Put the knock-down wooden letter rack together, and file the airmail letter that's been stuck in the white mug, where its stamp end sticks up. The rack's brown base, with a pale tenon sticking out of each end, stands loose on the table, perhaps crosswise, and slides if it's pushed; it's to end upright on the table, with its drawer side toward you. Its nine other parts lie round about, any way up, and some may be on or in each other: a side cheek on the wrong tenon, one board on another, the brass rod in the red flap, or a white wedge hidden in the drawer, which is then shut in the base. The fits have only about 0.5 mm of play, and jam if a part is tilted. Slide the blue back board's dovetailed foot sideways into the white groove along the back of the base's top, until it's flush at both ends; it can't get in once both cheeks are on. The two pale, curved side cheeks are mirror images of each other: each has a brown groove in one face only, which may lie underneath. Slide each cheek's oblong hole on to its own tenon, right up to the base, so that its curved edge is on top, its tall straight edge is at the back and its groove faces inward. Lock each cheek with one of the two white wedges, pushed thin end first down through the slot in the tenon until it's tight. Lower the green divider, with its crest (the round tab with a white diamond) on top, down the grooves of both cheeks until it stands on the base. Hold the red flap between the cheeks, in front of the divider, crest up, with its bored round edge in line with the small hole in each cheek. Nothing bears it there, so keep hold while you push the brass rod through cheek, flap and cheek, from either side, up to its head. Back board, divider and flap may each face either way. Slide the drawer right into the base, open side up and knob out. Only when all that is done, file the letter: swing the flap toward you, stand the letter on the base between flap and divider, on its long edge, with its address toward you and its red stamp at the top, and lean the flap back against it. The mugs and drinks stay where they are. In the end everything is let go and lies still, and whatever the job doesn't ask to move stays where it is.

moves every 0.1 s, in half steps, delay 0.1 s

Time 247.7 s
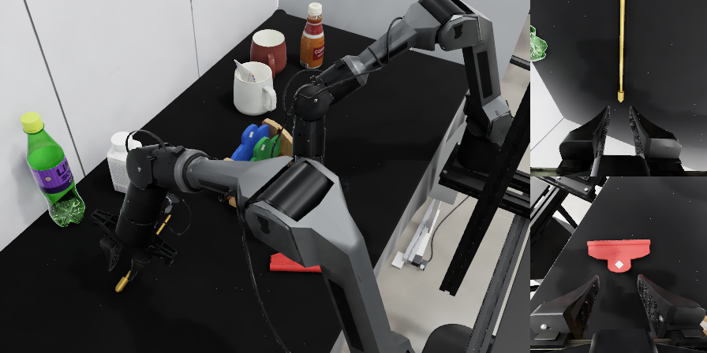C546 R524688402498585447400501506060 L446684377466593484589526463030

R502478488496496503500
R502476488496496503500
R500476488494498503500
R498476490496498503500
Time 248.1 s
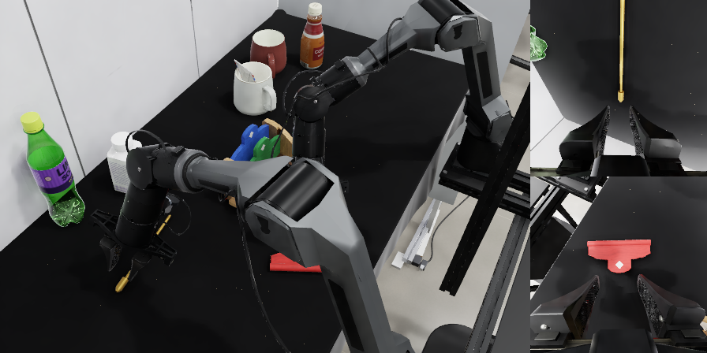C546 R524689402498585447400502506060 L446684377466593484589526463030

R497478494
R499482496
R504490497
R504496499
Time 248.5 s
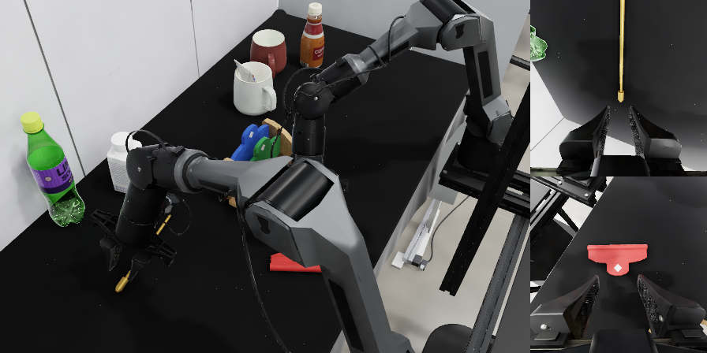C546 R523686401497584446400500506060 L446684377466593484589526463030

hold
hold
hold
hold
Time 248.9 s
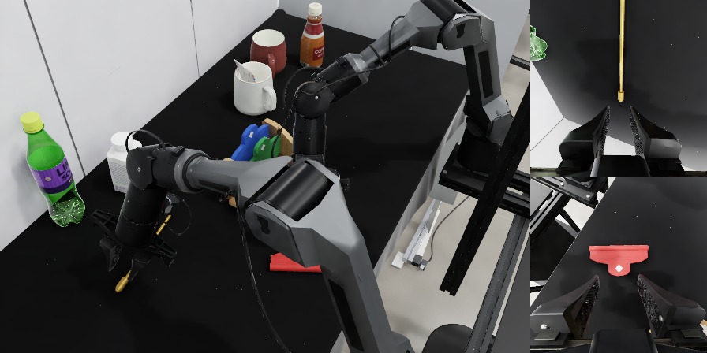C546 R524686401498584446400500505060 L446684377466593484589526463030

R499508496
R498516490
R497526484
R495534481
R493538483500502502500
R494534487
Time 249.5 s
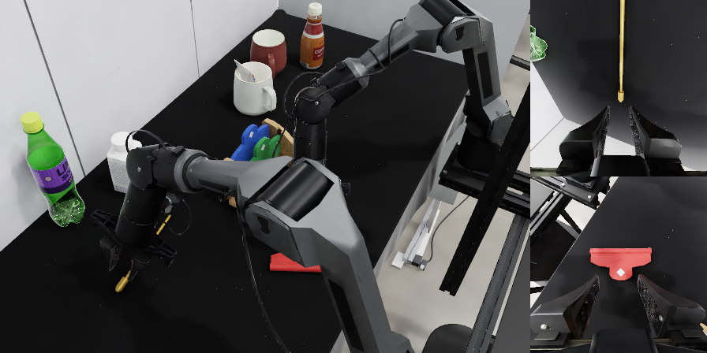C546 R524688398498584446400501505060 L446684377466593484589526463030

R494532491
R497532492
R499532492
R499532492
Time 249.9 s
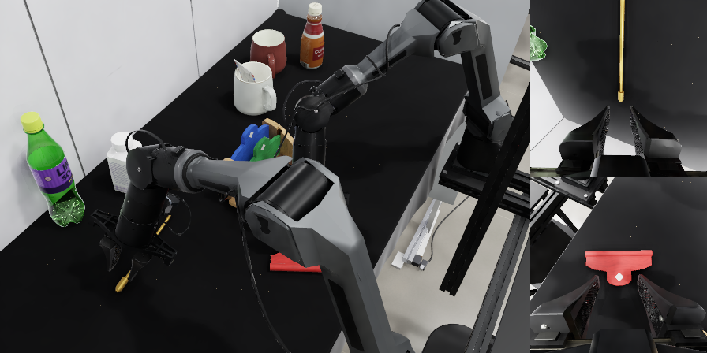C546 R523690396497584445400500505060 L446684377466593484589526463030

R499528496
R499526496
R500524498
R500522498502500500494
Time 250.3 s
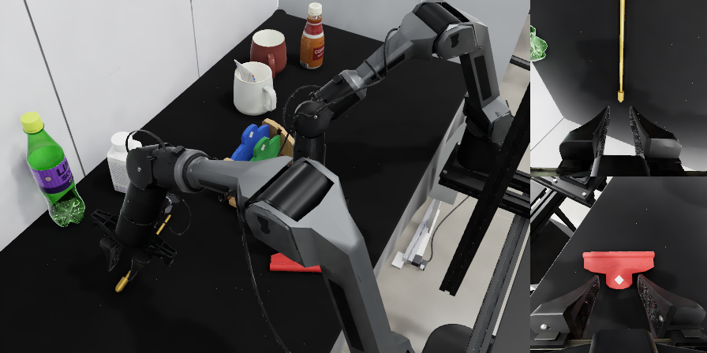C546 R523692395497584445400500505060 L446684377466593484589526463030

R500520500502500500494
R500520502
R500518502
R500518502
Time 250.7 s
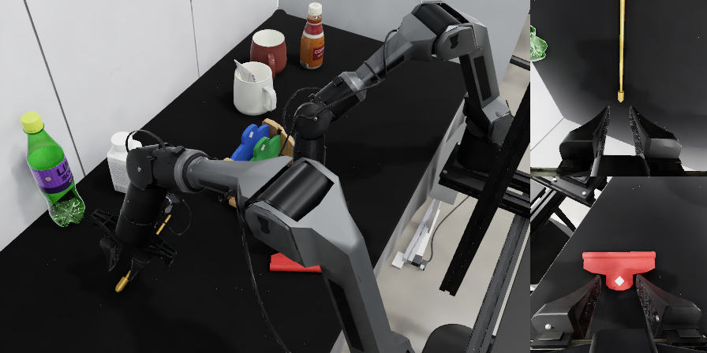C546 R523693395497584446400500505055 L446684377466593484589526463030

R500514502
R500510500500500500460
R500504500500500500460
R500502500500500500460
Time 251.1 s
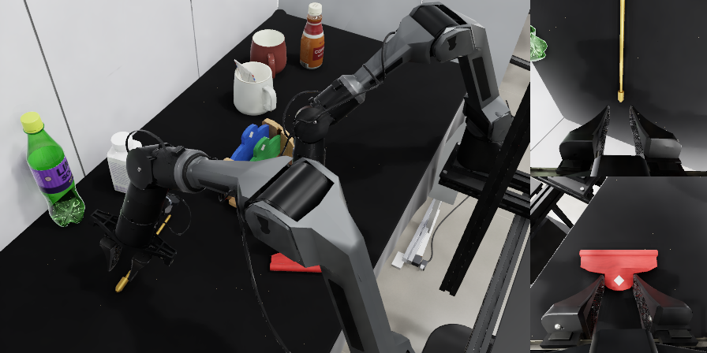C546 R523695395497584446400500505043 L446684377466593484589526463030

R500502500500500500460
R500500502500500500460
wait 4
R500488500
R498476500
R498454500
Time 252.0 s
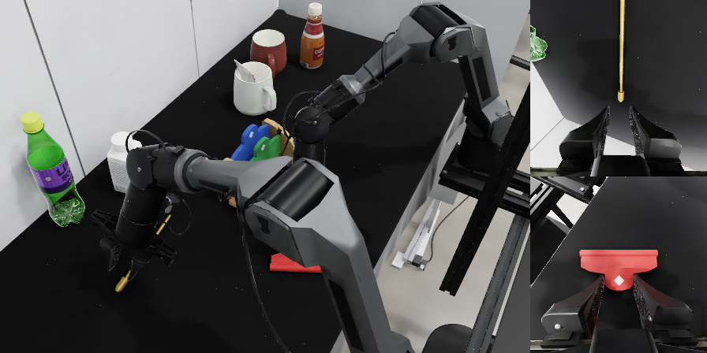C546 R523695395497584446400500505043 L446684377466593484589526463030

R498434502
R501418506503498504490
R504416510507496507490
R505430517513494508490
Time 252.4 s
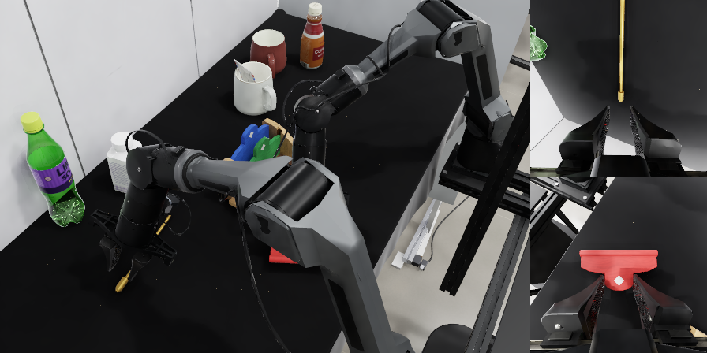C546 R523686396496585447400499505043 L446684377466593484589526463030

R506444521518492509490
R505460528524490512490
R504470534527488516490
R501476540532486519490
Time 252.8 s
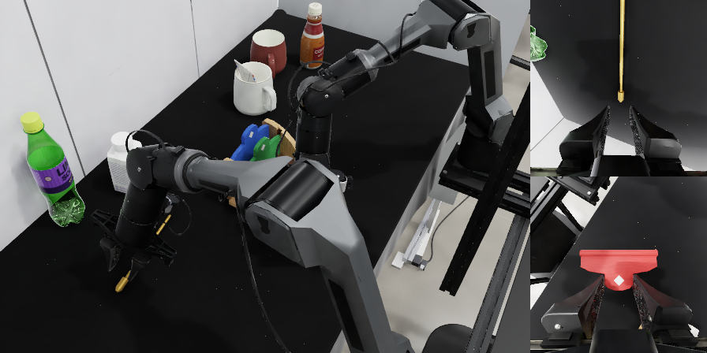C546 R524681400494590457400493499043 L446684377466593484589526463030

R499480545536484522490
R498482547538482522490
R498484547538480522490
R497484545538480522490
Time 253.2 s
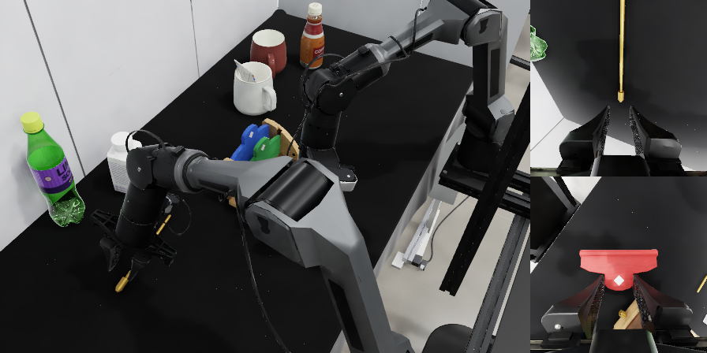C546 R523680405488595472402484487043 L446684377466593484589526463030

R497484545538480522490
R497484543538480522490
R495482541538478520490
R494480539538478520490
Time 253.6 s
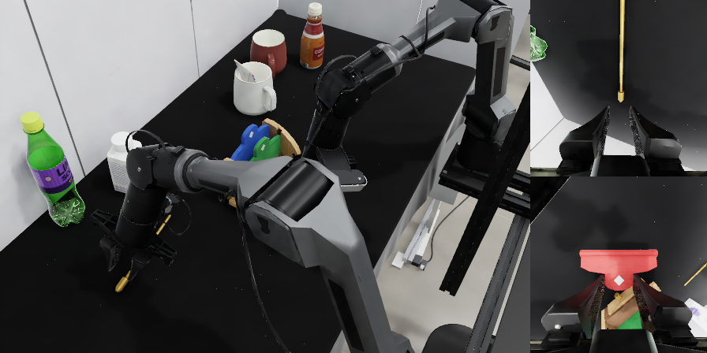C546 R524680413480598492408479468043 L446684377466593484589526463030

R494480539538478520490
R496478539539478518490
R494478539539480518490
R492476538539480518490
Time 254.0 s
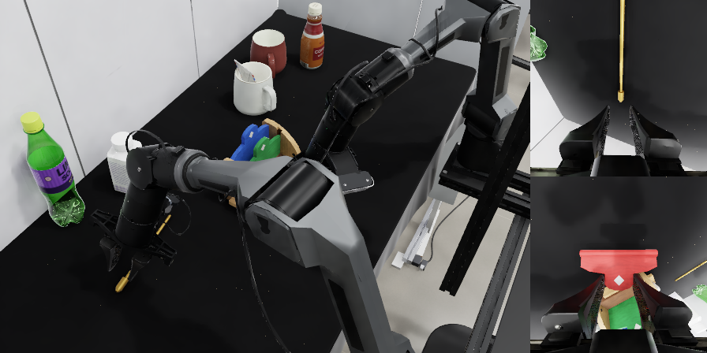C546 R523679418471595509416479451043 L446684377466593484589526463030

R492474538539480518490
R492472538541480518490
R490470536541480518490
R487472534539480516490
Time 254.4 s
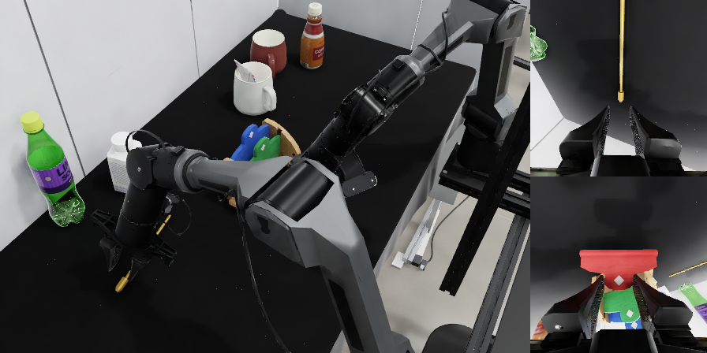C546 R523678423462589524425485435043 L446684377466593484589526463030

R485472533539482516490
R484472529533484515490
R484474525531488513490
R484478523524492510490
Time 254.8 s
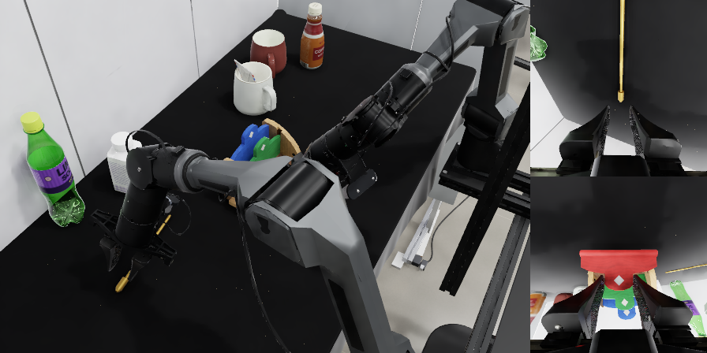C546 R521677426454582533433493426043 L446684377466593484589526463030

R482478523522494509490
R481484521517496507490
R481486521513498506490
R481486519511498504490
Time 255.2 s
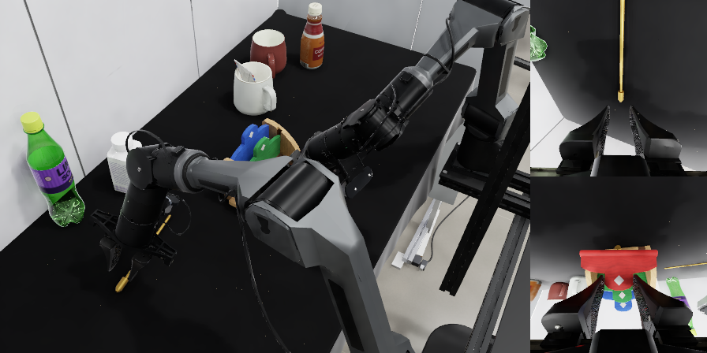C546 R518675428449577538437497422043 L446684377466593484589526463030

R485488517509500505490
R482488515507500505490
R480486515505500505490
R480486513505500505490
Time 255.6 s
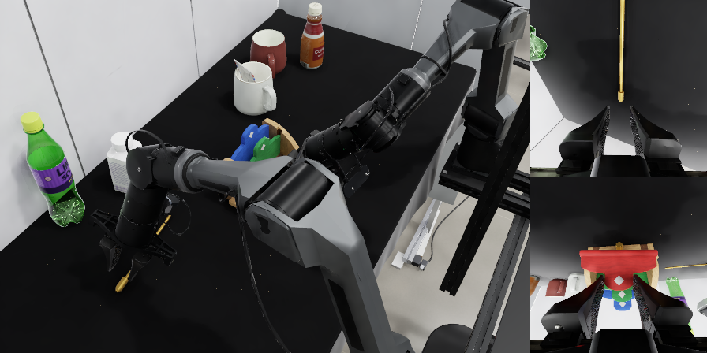C546 R517675430449576540438499422043 L446684377466593484589526463030

R482486511
R485484507
R487484504
R486484502
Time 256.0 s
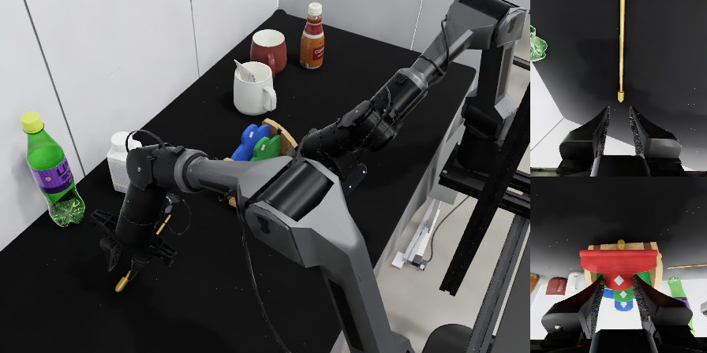C546 R516675431449576541438500421043 L446684377466593484589526463030

R486484502
R490488502
R494494503
R498496502
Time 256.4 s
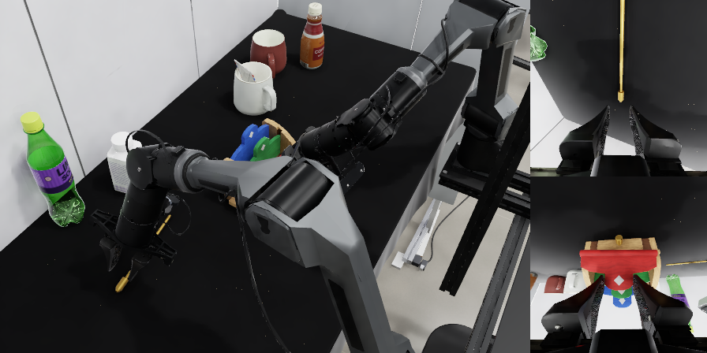C546 R515673431447574541439499421043 L446684377466593484589526463030

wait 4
R498500502
R494502503
R491502508
R489502510
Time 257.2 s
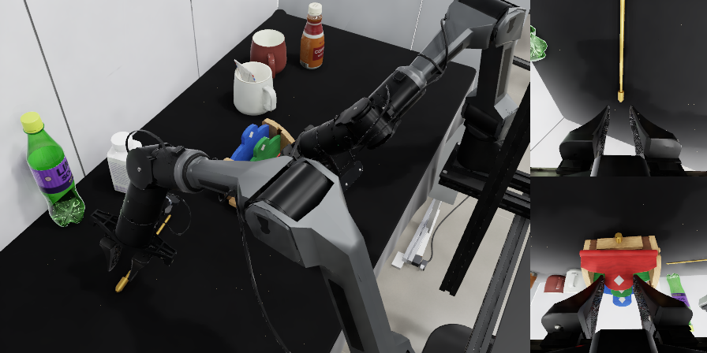C546 R514673432447574541438499422044 L446684377466593484589526463030

R487502508
R485504505
R488504498
R489504496
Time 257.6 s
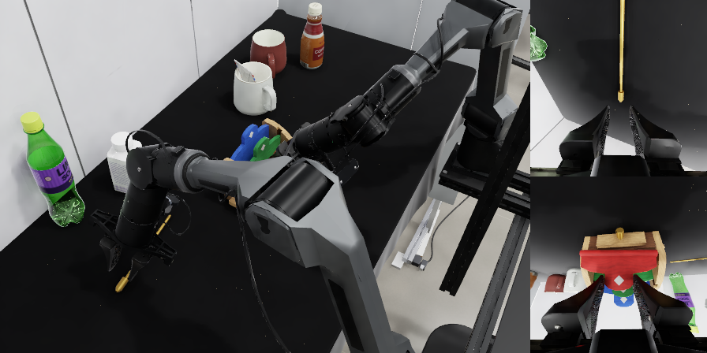C546 R512673433447574542437499422044 L446684377466593484589526463030

R491504493
R491502493500494500490
R491502495500490500490
R492500499500486500490
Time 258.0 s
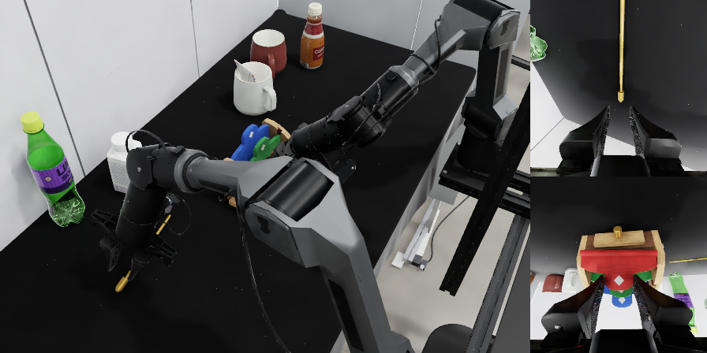C546 R511673433447574541438500421044 L446684377466593484589526463030

R490502502502486500490
R490500504500486500490
R491498506500490500490
R493496507500492500490
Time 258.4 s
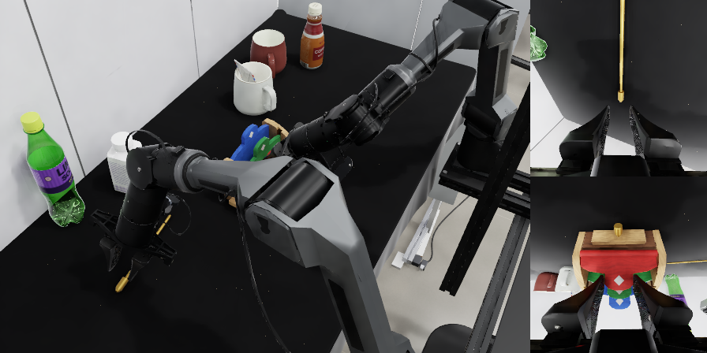C546 R509674434445574539443500418044 L446684377466593484589526463030

R497496505
R499496504
hold
hold
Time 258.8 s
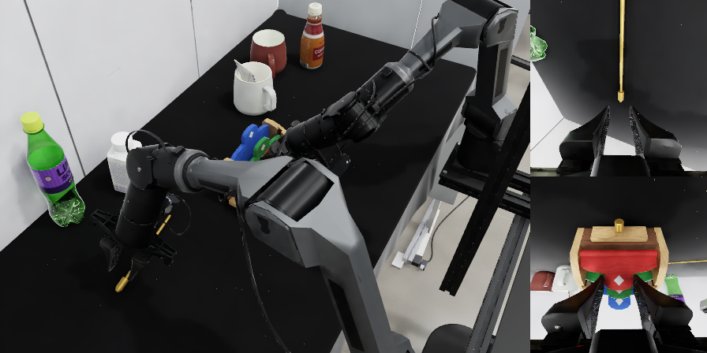C546 R509674435444574538444501417044 L446684377466593484589526463030

hold
hold
hold
hold
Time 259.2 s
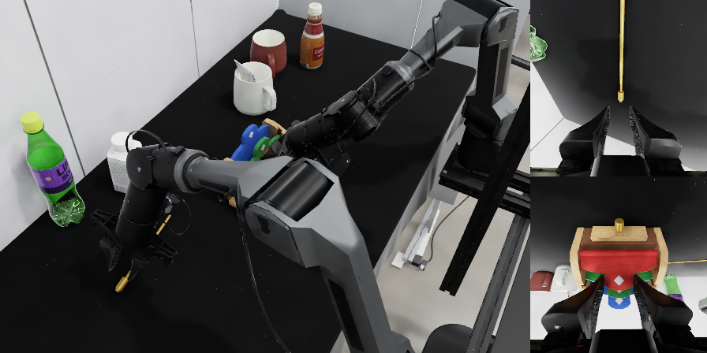C546 R509673435444574537445500417044 L446684377466593484589526463030

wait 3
L500500498502494500500
L502500498506488499500
R500502500498502500490 L501500496512478498500
R500502498 L505498491516468497500
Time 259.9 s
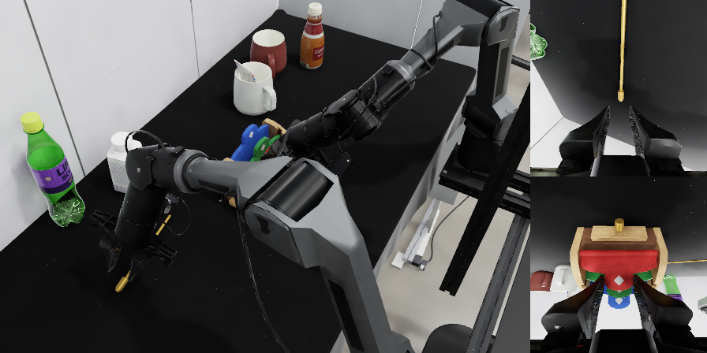C546 R509673435444574537445500417044 L446685377466593484590527465030

L505498491520460497500
L507498491522454496500
L507498491522452496500
L507496493522452496500
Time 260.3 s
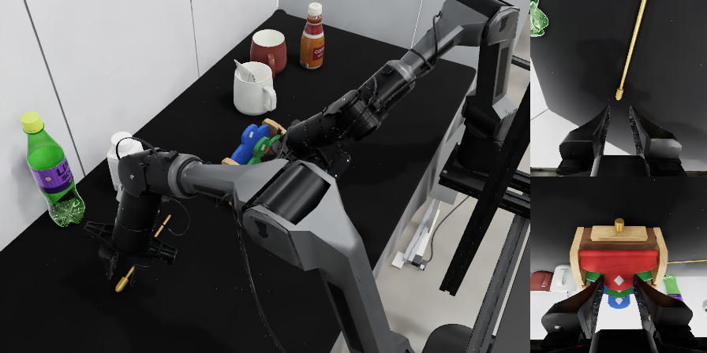C546 R509673435444574537445500417044 L446685374471595486595527487030

L507494493522454498500
L507494493522454498500
L507494493522452498500
L509496492522452496500
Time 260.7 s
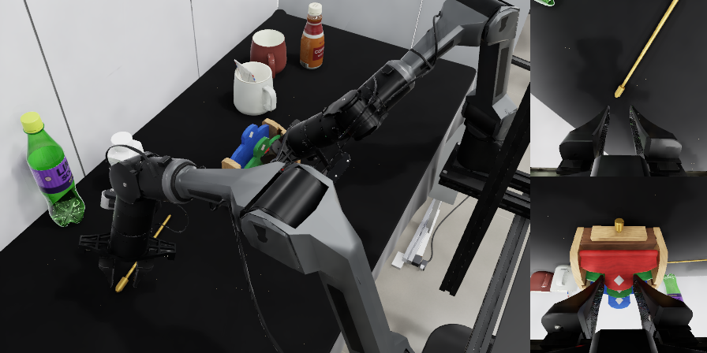C546 R509673435444574537445500417044 L447686372475596489595526516030

L511496492521452494500
L511496492521452494500
L511496494521452494500
L511496494521452492500
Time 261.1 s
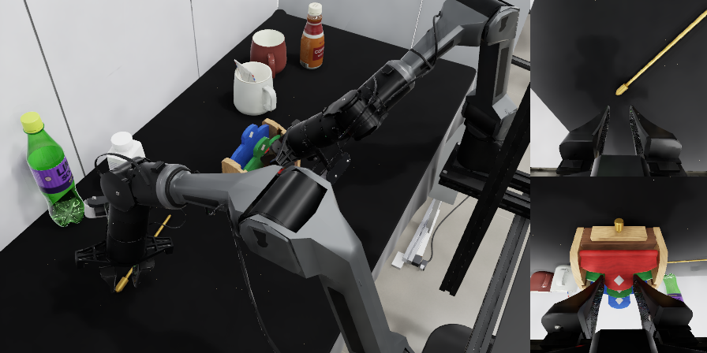C546 R509673435444574537445500417044 L447686371479598494588521542030

L513496494519452493500
L513496494519452493500
L512494496519452493500
L512494496519452493500
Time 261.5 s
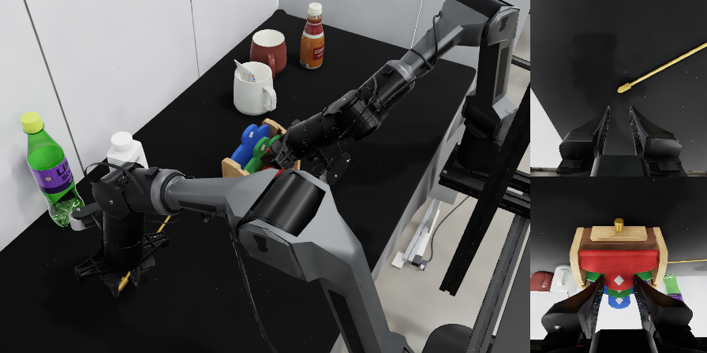C546 R509673435444574537445500417044 L448686370483598497577515562030

L512496496519452493500
L512494496519452493500
L512496496519452491500
L512494496519452491500
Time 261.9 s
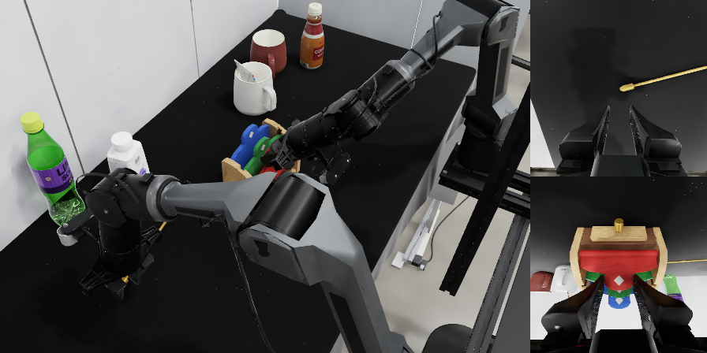C546 R509673435444574537444499417044 L448685369486599503556505582030

L510494496519452491500
L510494498519452491500
L510494500516452489500
L510492500516454489500
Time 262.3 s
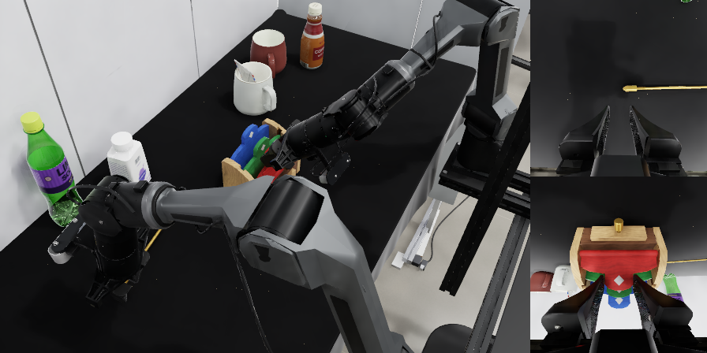C546 R509673435444574537444499417044 L449685368489599509534496594030

L508492501518454489500
L506490499518452489500
L506490501518452489500
L506490501518452489500
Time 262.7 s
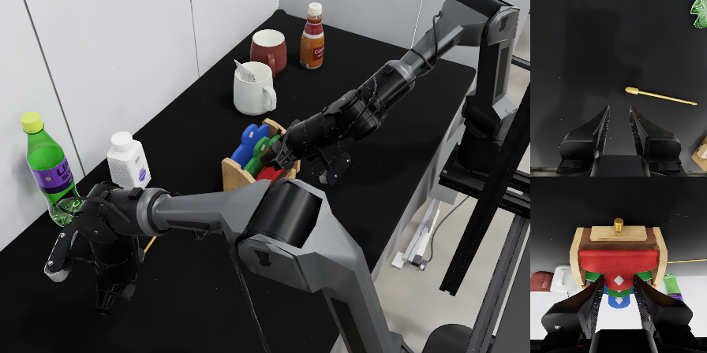C546 R509673435444574537444499417044 L449685368491599514509487599030

L507490503518454489500
L507490503518454487500
L507492503516454487500
L507492503516452487500
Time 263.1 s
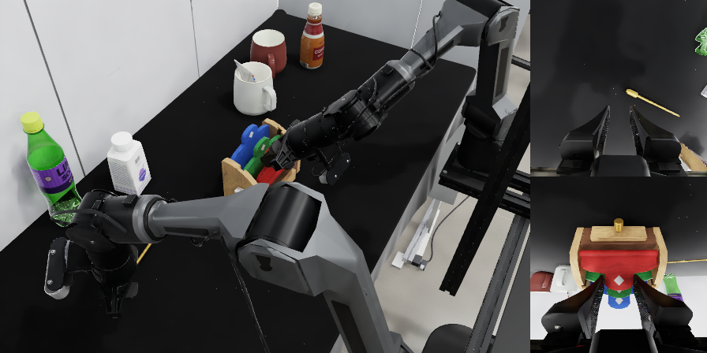C546 R509673435444574537444499417044 L448684368492598520486479597030

L505490503518452487500
L503490504518452487500
L501490504518454487500
L501490504518454487500
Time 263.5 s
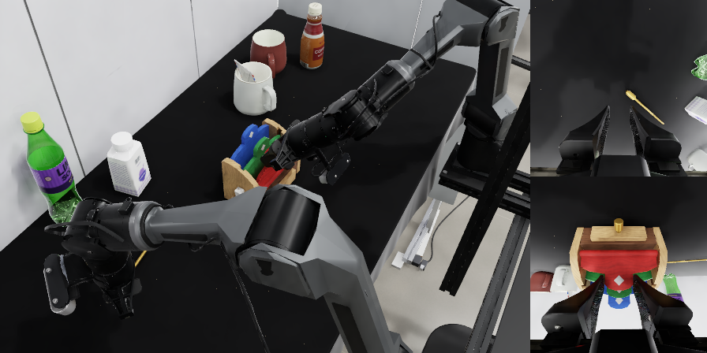C546 R509673435444574537444499417044 L448683368493596526458473587030

L501492504518454485500
L499494504518454485500
L497496507518454485500
L497498507518454485500
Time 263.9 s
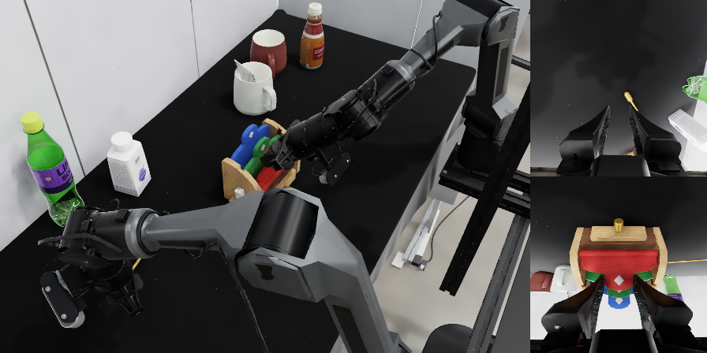C546 R509673435444574537444499417044 L448682368494594532437471572030

L497500507518456485500
L495502507518458485500
L495504507516464487500
L495506507512468488500
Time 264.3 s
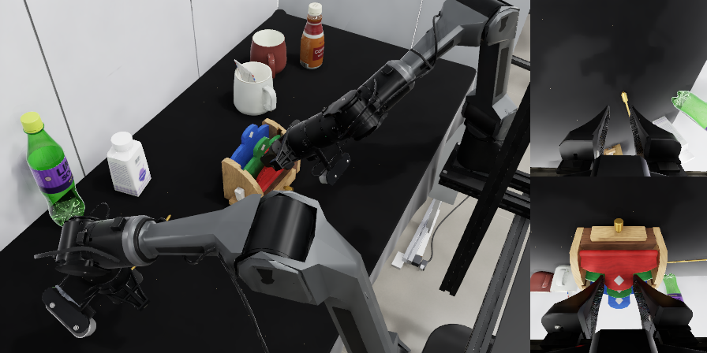C546 R509673435444574537444499417044 L447682369493592538421471554030

L495510509510474488500
L497512509509478490500
L495512509509480492500
L495512509507482495500
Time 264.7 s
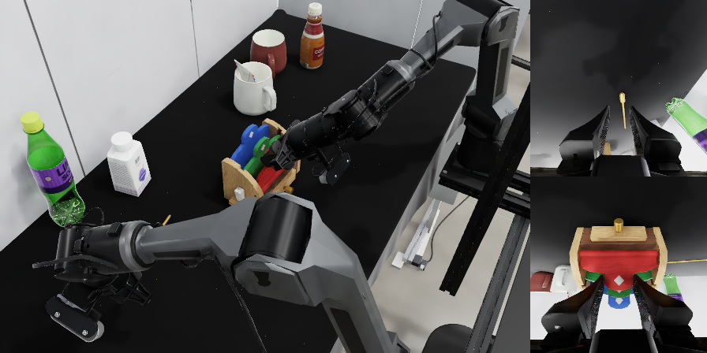C546 R509673435444574537444499417044 L446683370492591541414473543030

L497514509505486495500
L500516510505490495500
L502514510503494495500
L503512508504496497500
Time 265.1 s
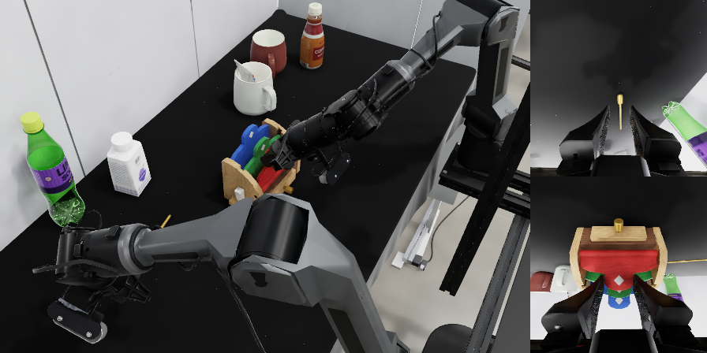C546 R509673435444574537444499417044 L445685371492590542412474539030

L503508506
L503506504
L503504504
L503504504
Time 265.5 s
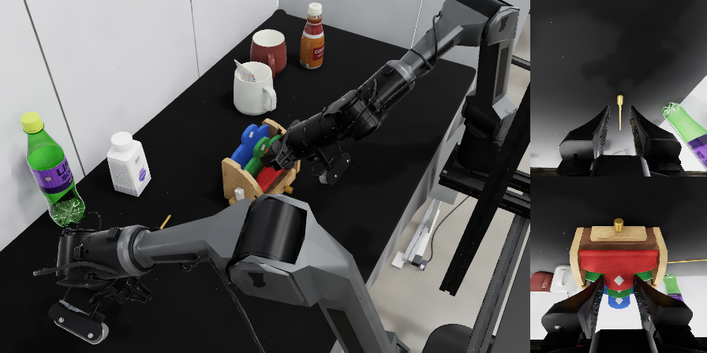C546 R509673435444574537444499417044 L445685371492590543411474538030

L502502502
hold
hold
hold
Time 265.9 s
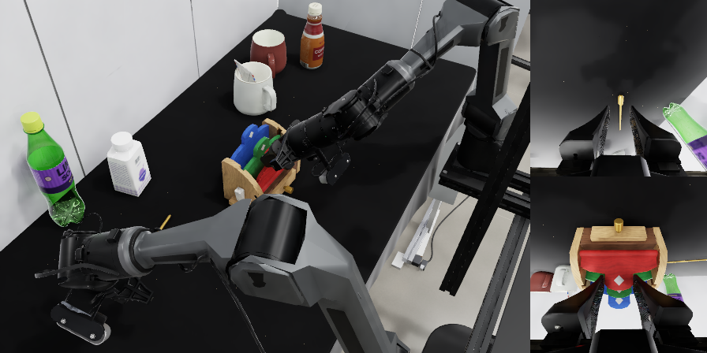C546 R509673435444574537444499417044 L446686371492590543411474537030

hold
L499508506
L498518511
L496528515
L497532521
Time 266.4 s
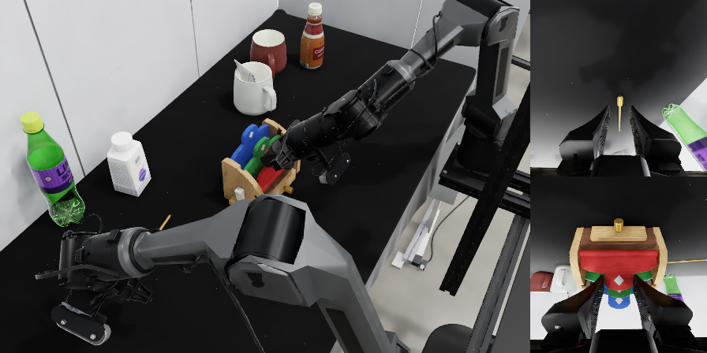C546 R509673435444574537444499417044 L445687372491590543410474536030

L499530520
L499524516
L500520514
L500518512
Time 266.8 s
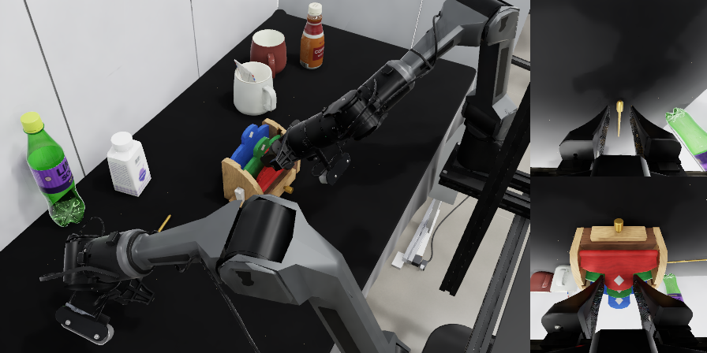C546 R509673435444574537444499417044 L445691374491590543410474535030

L500518512
L500518512
L502514510
L501512508
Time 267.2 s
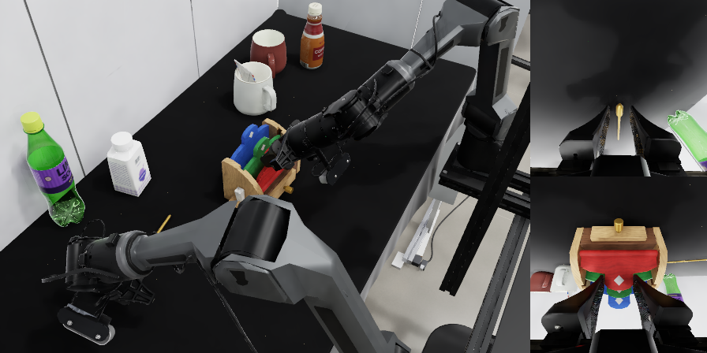C546 R509673435444574537444499417044 L444694375491590543410474535030

L501512508
L503512508498504500491
L503512506498504500491
L503510506498504500495
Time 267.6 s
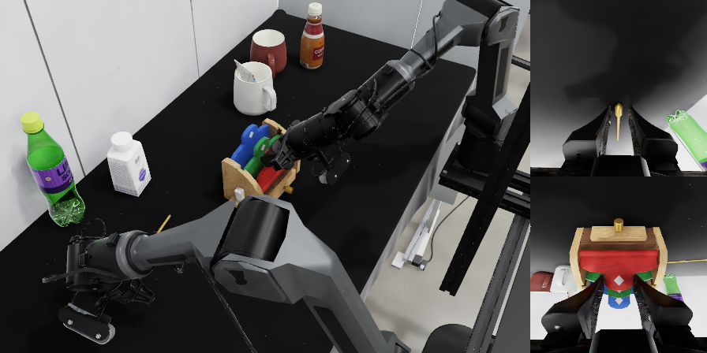C546 R509673435444574537444499417044 L444694376491589544410474535022

L505510503
L503510504
L503510504
L502508502498504500479
L502508502498502500479
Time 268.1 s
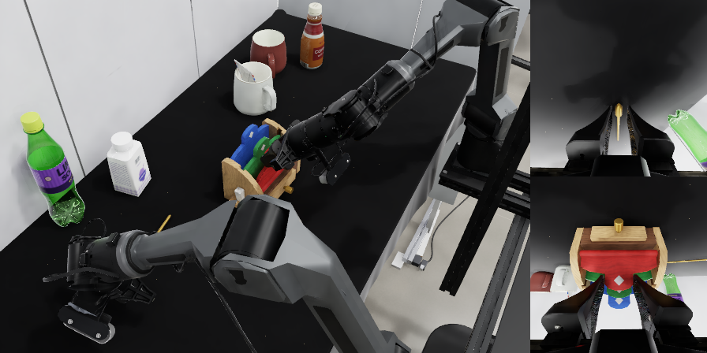C546 R509673435444574537444499417044 L444694376491590544410473536016

L502506502498502500489
L502506500498502498489
L504506497500502498489
L504506497
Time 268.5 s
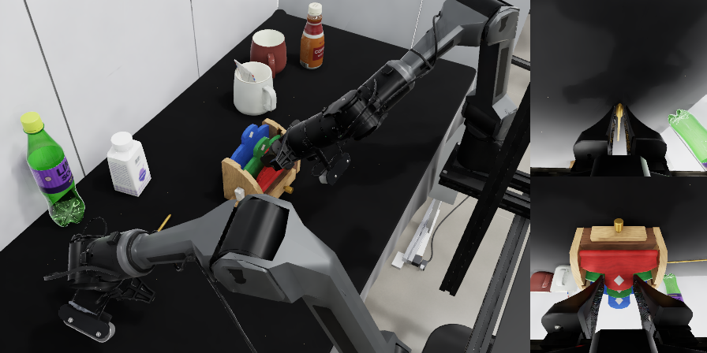C546 R509673435444574537444499417044 L444694376490589544411473536011

L504504499
L504506497
L504504497
L502504498
